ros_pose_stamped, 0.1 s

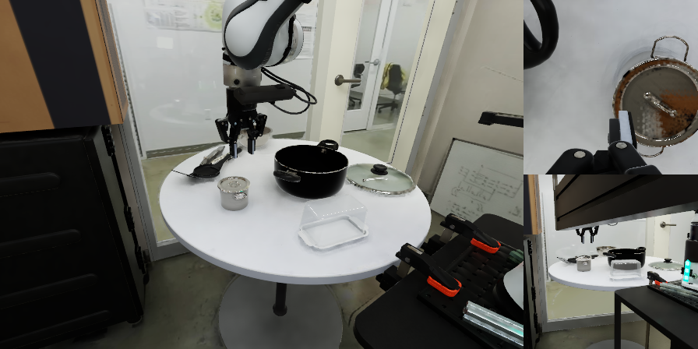R 602 240 177, 1 0 -100, -1 100 0, 47. Camera 44 552 423, 74 -50 -44, -55 -83 2
pose: {position: {x: 0.6024, y: 0.2396, z: 0.1774}, orientation: {x: -0.003, y: 1.000, z: -0.001, w: 0.005}}
gripper: {position: 0.0472}

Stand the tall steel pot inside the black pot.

pose: {position: {x: 0.6056, y: 0.2438, z: 0.1715}, orientation: {x: -0.001, y: 1.000, z: 0.004, w: -0.002}}
gripper: {position: 0.0470}
